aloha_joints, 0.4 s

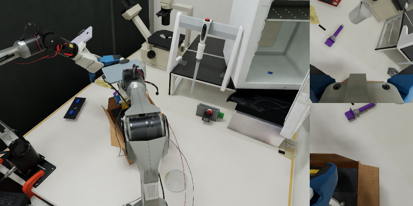R joints 37 99 -79 6 36 120, 364 54 144, 36 50 -79, 82 -57 2, 28. L joints -14 84 -76 -2 46 86, 425 163 220, 66 -24 -71, 41 -68 61, 45. Camera -208 -416 820, 63 35 -69, 48 -88 -1
[-0.241, 1.463, -1.328, -0.036, 0.808, 1.497, 0.32, 0.654, 1.724, -1.387, 0.103, 0.625, 2.101, 0.19]

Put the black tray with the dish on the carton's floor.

[-0.241, 1.463, -1.328, -0.036, 0.808, 1.497, 0.32, 0.651, 1.792, -1.250, 0.139, 0.437, 2.054, 0.10]
